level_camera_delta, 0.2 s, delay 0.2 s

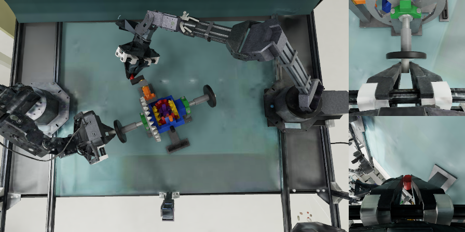R -142 705 265, -45 64 -63, 65 71 26, 13. L -194 677 55, 53 81 24, 39 1 -92, 12. Camera 797, 2 99 16, 100 -2 0

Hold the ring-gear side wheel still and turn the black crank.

R507516502500500499496 L500500500500500500496
